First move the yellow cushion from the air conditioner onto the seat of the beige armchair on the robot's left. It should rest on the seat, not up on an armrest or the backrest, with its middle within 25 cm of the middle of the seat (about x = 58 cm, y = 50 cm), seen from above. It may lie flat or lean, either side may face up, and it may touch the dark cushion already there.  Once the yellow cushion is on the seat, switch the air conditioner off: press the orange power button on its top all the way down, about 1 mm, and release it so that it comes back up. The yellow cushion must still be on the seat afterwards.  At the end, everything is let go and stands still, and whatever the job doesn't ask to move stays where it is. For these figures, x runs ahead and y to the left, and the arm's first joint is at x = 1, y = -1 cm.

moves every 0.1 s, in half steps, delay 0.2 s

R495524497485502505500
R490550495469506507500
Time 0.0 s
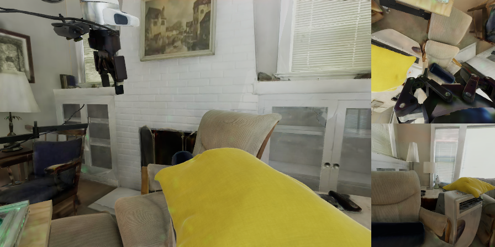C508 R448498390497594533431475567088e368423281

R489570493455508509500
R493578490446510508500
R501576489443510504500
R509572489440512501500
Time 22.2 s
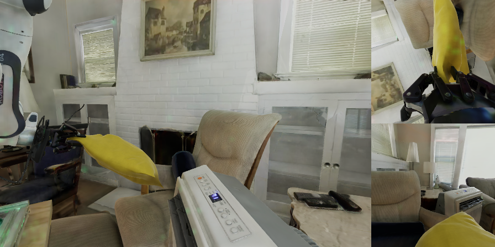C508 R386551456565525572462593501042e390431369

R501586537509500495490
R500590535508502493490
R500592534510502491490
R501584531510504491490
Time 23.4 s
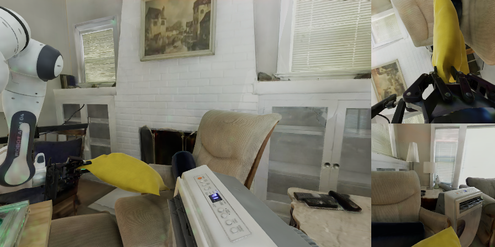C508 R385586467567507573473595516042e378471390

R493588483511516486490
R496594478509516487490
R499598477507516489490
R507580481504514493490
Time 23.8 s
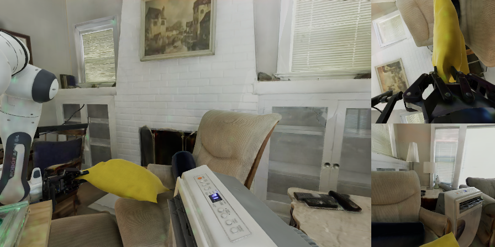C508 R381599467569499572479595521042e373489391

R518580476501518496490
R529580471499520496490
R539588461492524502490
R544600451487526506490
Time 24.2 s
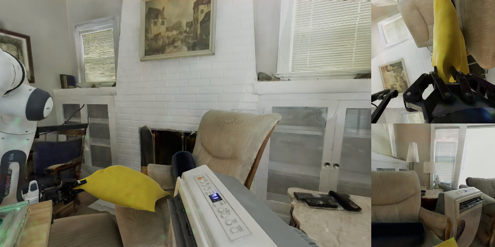C508 R379609465571495570482595525042e369503388

R551604445482528510490e500556485
R550606443477526515460e503542489
R546604443474526518462
R546602443473524523462
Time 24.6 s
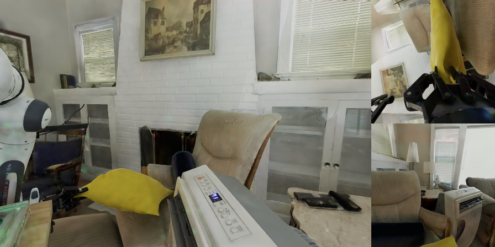C508 R383618462576496565483595526039e368511386

R547604442472524525463
R549612440471526528490
R542608446470522526490e520514504
R533606450468520524490e516512504
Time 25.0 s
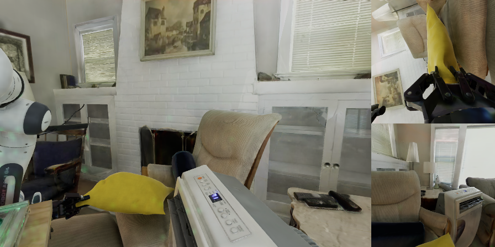C508 R387625458579503561480596521037e369513386

R521602458468514524514
R511604461466512525510
R503610462462510528534
R501610460462508526527
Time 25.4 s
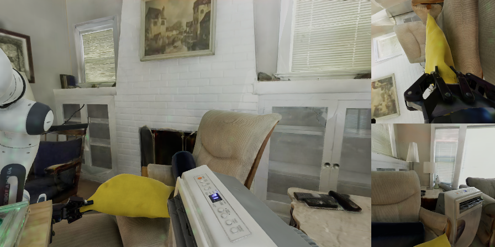C508 R391631456582510557477596516040e370513386

R493594462466506520532e508512500
R485578465469504515523e499512496
R482568466472504512514
R478556467476502509512
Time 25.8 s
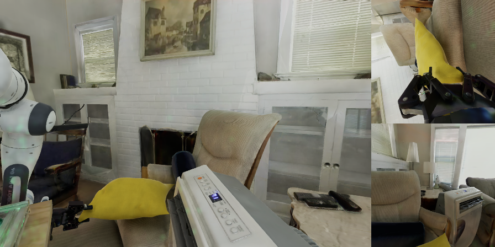C508 R390640455580524556468595505071e372514387

R478552467478502509507
R482548466479502506506
R483548465479504506500
R484548467479504508500
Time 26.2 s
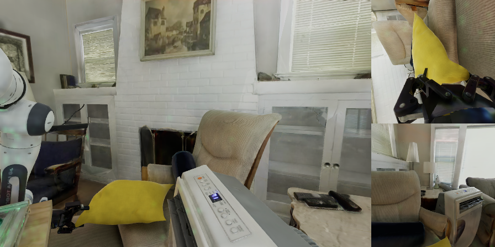C508 R386643455578528556467594499088e371514386

R483548465479504508500e485508490
R488546466481504508500e483506491
R493542469483506507500
R495538470485506506500
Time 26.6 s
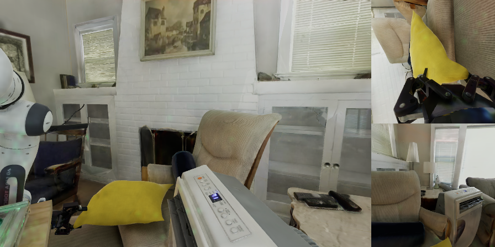C508 R384645454577530557467594495088e369514385

R500538471485506506500
R504538470485506506500
R505538469485508506500
R505538469485508506500
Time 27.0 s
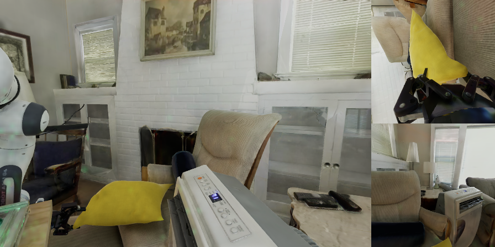C508 R382645454576530557467594495088e367514384

R505538469485508506500
R505538469485506506500
R505540469485506506500
R505534474487506506500
R505530475489504505500
R504528478489504505500
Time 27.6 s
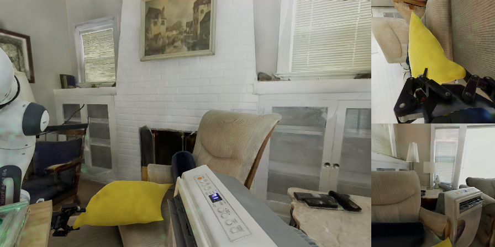C508 R383646453577531556466594493088e367514384

R504528478492504507500
R504528478492504507500
R504528478492504507500
R504528478491504505500
R504526478491504505500
R503522482493504504500
R504518484493504504500
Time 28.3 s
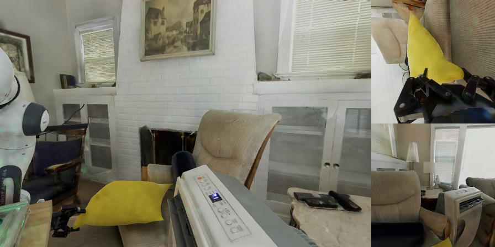C508 R383647452577533555466594492088e367515384

R502518485493504504500
R502518487493504504500
R502516487493504504500
R502516487495504504500
R504516486495504504500
R504516486495504504500
R504516486495504504500
R502516487495504504500
R502516487495504504500
R503514489494502502500
R503512491
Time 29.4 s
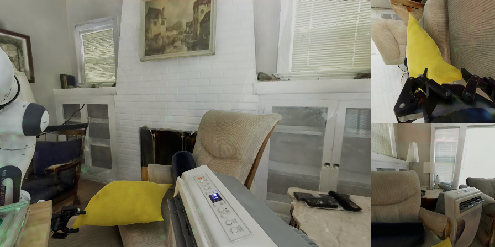C508 R383648451577534554465593492088e367515384

R503512491
R503512491
R503512491
R502512491
R502510493
R503506495
R501504498
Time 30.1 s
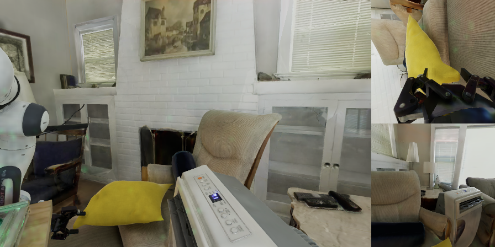C508 R383649451577535553464593490088e367515384

R501504498
R501504498
R501504498
R474502512498492499500
R447502526498484494500
R440500530500482492500
R432488545502476493500
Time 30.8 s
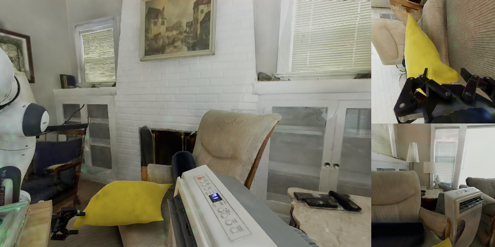C508 R382649451577536554465593489088e367515384

R434476557502470493500
R449474555503474495500e474492489
R480444566505476503500e487442512
R504412578505480511500
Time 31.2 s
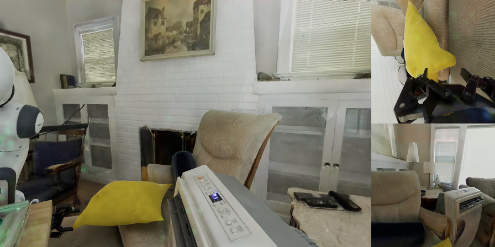C508 R373648456572534560468594484088e364516382

R519378578506482519500
R529354571505486524500
R540340544506490527500
R544334520506494527500
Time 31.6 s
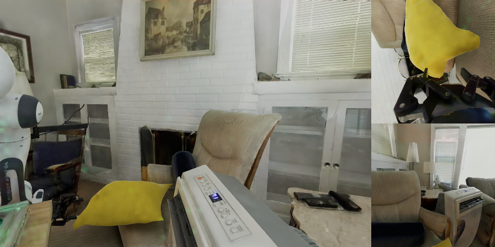C508 R372639469565535567467593484088e364507384

R552336493506498527500
R559338474509502529500
R570344456509508529500
R582350444509512531500
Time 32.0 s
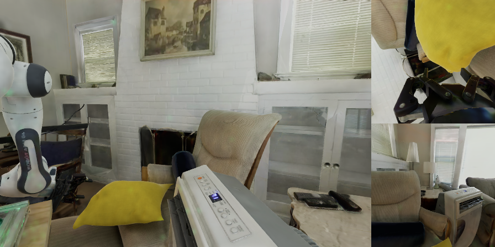C508 R379617477561540569456589488088e369484389

R591358433509518531500
R597364427509522531500
R602372422510526533500
R605378419510532533500
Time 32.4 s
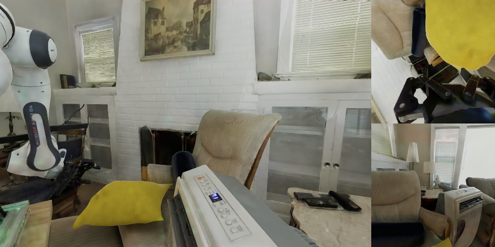C508 R391598474561545565444583496088e377462387

R608384414508536535488
R609390411508538535488
R607394412508540535478
R608398414508542535487
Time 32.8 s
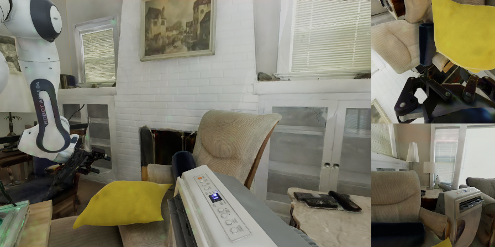C508 R407583467564552556432573509081e387444380

R604404415508542535476
R600408416508542535485
R599412418510542535477
R595416420508542533483
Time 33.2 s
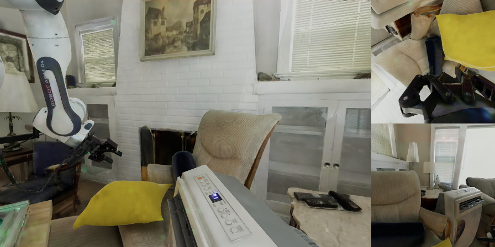C508 R424571458565562544425560527060e397431370

R586424424507540531480
R577430429506536527489
R561442438504528522490
R560456436504526520494
